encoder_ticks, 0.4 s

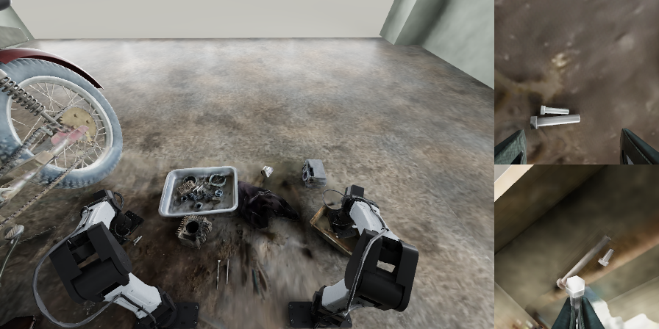R joints -23 92 58 -49 -1 57, 273 -370 51, 12 -4 -99, -98 -16 -11, 6. L joints 37 99 66 -50 1 -24, 264 448 54, 10 7 -99, 87 -49 6, 61. Camera -46 -13 825, 66 0 -75, 0 -100 0
1781,3099,2712,1491,2042,2700,6,2467,3172,2799,1478,2055,1773,61

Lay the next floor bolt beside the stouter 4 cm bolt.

1781,3099,2713,1491,2042,2700,0,2475,3172,2783,1485,2054,1771,62
